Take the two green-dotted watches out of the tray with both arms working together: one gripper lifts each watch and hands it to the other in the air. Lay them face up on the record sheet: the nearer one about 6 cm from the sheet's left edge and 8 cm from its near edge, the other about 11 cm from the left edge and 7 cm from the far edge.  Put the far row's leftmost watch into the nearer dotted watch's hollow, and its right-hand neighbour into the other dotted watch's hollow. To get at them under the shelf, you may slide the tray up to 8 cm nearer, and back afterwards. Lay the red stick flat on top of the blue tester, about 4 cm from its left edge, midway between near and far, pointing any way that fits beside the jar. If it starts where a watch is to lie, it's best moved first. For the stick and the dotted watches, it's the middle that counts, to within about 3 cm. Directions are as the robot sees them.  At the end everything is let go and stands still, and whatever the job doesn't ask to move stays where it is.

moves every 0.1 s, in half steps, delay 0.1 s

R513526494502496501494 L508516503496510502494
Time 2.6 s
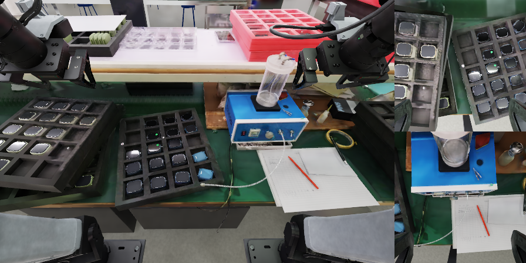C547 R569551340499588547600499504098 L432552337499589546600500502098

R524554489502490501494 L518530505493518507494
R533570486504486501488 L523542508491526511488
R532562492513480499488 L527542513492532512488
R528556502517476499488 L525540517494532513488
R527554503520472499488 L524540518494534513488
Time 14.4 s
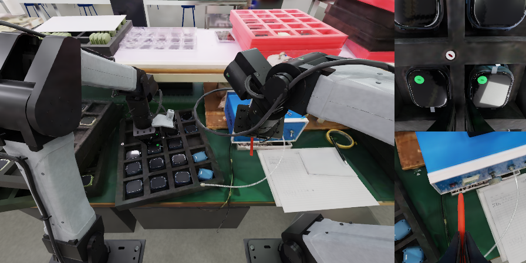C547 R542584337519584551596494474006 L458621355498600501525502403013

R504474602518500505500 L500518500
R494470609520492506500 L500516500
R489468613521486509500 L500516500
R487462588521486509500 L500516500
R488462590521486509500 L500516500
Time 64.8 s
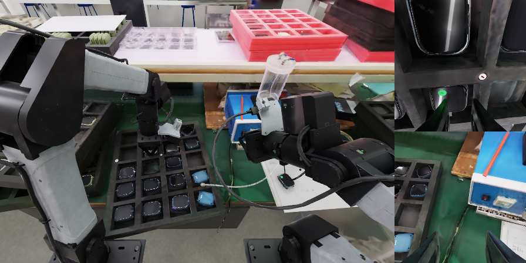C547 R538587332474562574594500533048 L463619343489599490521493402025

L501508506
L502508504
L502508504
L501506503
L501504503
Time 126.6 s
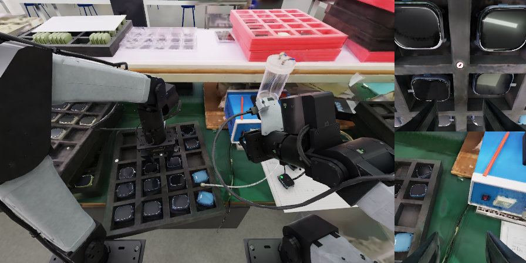C547 R538587332474563574594499533047 L474615331501599489598501521046

L502506494500500500494
L504512491500500500494
L506514487500500500488
L504510493500500500490
L504508501503498499494
L502512504
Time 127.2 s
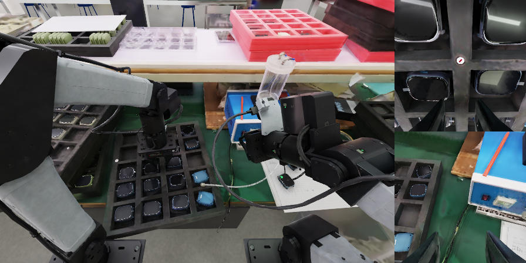C547 R538587332474563574594499533047 L474617329500599488598503521031

L501514503
L501514503
L502514504
L502510504
L501506503
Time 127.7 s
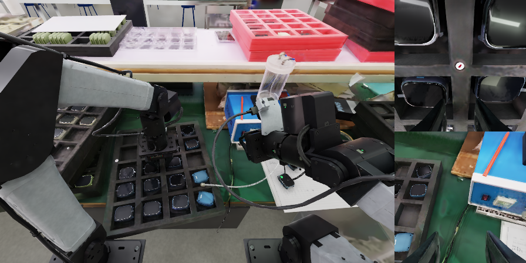C547 R538587332474563574594499533047 L475619329500599489598502521031

hold
hold
hold
L499500502501500498494
L499500502500500500494
L499500502500500500488
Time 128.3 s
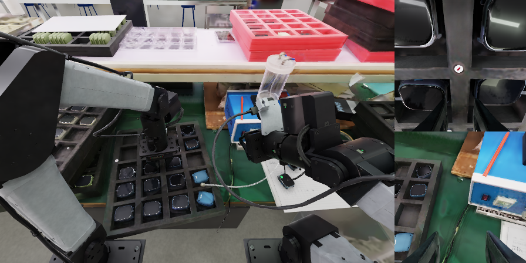C547 R538587332474563574594499533047 L475620329500599489598502521027

L499498502500500500488
L499498502500500500489
L499498502500500500491
L501498503501502498495
L502498501501502498495
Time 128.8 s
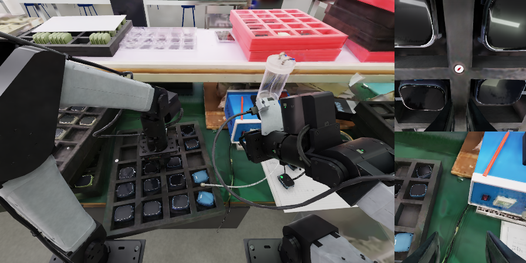C547 R538587332474563574594499533047 L475620329500599489598502521015

L503488499503502499495
L501476498507502500504
L501476498507500500500
L500476500509500501500
L502476508509500501500
L502478518507498500500
L502478533507496500500
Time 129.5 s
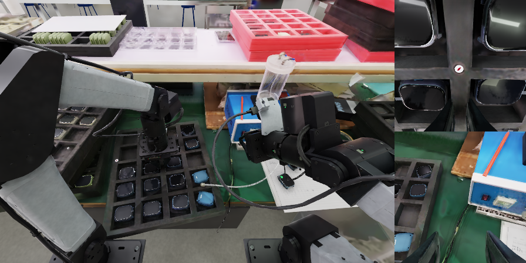C547 R538587332474563574594499533047 L475620329500599489598502521015

L505478547507494500500
L509478559507492500500
L508480563508492498500
L503480550508490498500
L500478543507490500500
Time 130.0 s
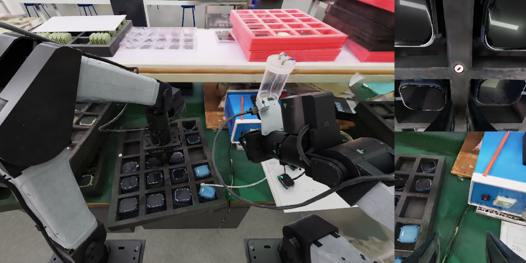C547 R538587332474563574594499533047 L476620335499599490598503522015

L501478539506492499500
L504478541506492499500
L502478537507492497500
L501480534504492498500
L501480532502492497500
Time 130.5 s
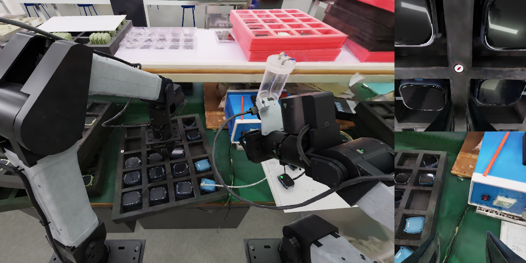C547 R538587332474563574594499533047 L476620339499599490597503524015

L502482533501492498500
L503482528502492497500
L501482520502492497500
L501482517502492497500
L501482517502494497500
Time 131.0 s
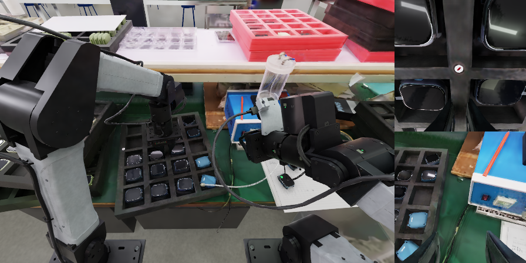C547 R538587332474563574594499533047 L477620342499599489597504525015

L499482516502494497500
L500482514504494498500
L500482514504494498500
L501482513504494498500
L503486507
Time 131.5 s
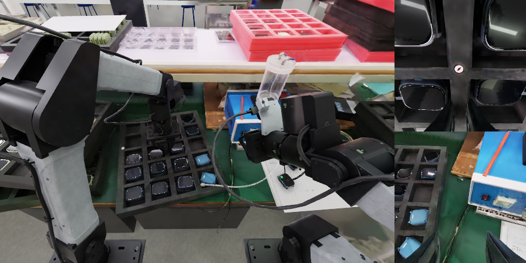C547 R538587332474563574594499533047 L476619344500599490596503527015

L503492499
L502494494
L502496494
L502496497
L501496498
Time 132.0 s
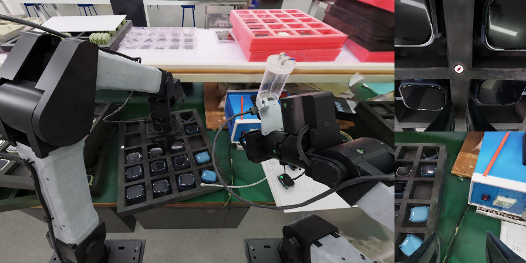C547 R538587332474563574594499533047 L476618344500599490596503528015

L503496499
L503496499
L503496499
L502496501
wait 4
L500502500
L500508500
L500512500498500499500
L500514500
L501514498
L501514498
L501514498
L501514498
L501514498
L501514498
L501512496
L499512494
L498510496
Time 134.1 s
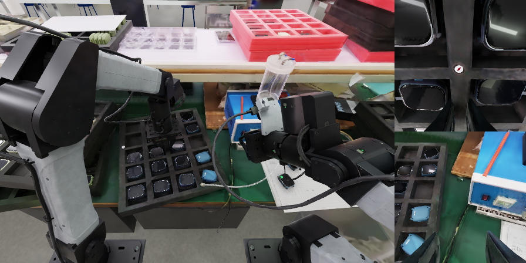C547 R538587332474563574594499533047 L477619345501600491596502529015

L499508497
L499508497
L498506499
L498506499
L498504499
L499504497
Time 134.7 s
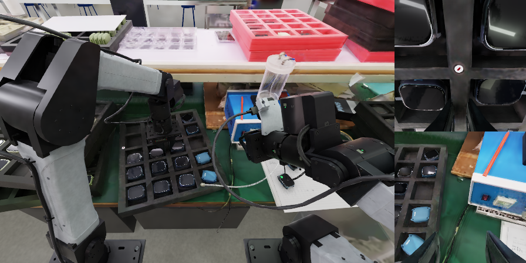C547 R538587332474563574594499533047 L477619345501599490596502529015

hold
hold
L499500497500502500516
L498500499500502500516
L498500499499502502510
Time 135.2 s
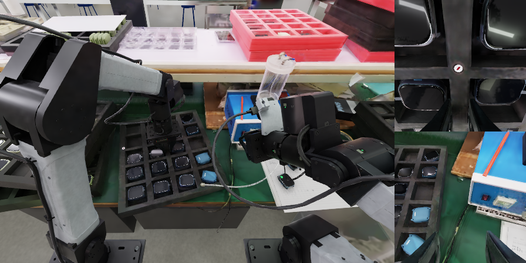C547 R538587332474563574594499533047 L477620345501599489596502528024

hold
hold
hold
L498474499
L498450496
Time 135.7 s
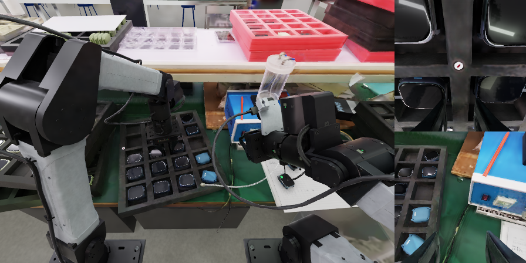C547 R538587332474563574594499533047 L477620344501599488596502528030

L493416478
L487390462
L480372443
L477368434
L483408450
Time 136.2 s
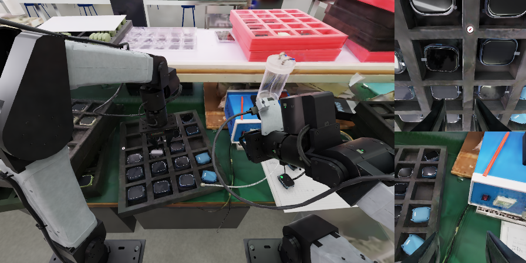C547 R538587332474563574594499533047 L475605339501599489596502528030

L489450466
L495482482
L500492493
L501492498
L502492501
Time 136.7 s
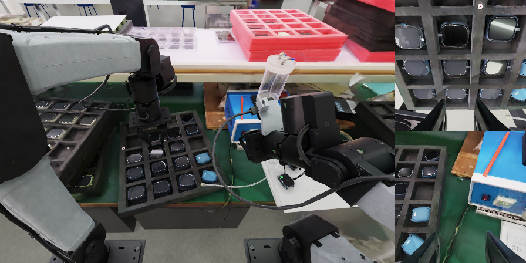C547 R538587332474563574594499533047 L473597333501599488596503528030

L502492501
L502492504
L501494503
L501494503
L499496502
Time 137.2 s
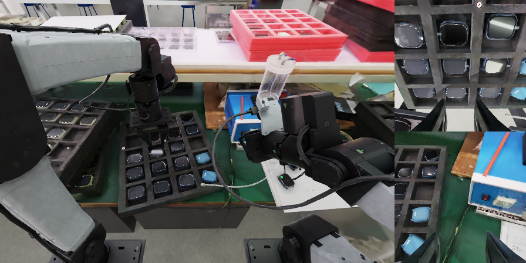C547 R538587332474563574594499533047 L473596333501599488596503528030

L499496502
L499496502
hold
hold
hold
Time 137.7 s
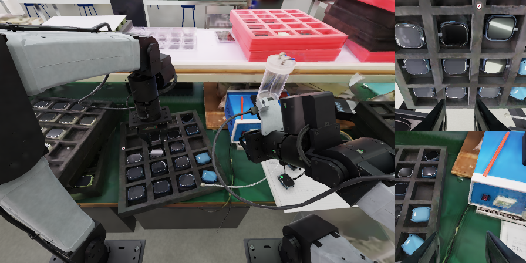C547 R538587332474563574594499533047 L473596333501599489596502528030

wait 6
L507522522
L513544542
L516556552
L515570553
L512568547
L510558543
L511550538
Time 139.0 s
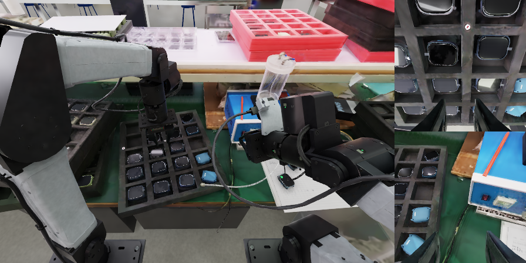C547 R538587332474563574594499533047 L476604340501599489596502528030

L507540529
L504538519
L499538512
L498542506
L496546502
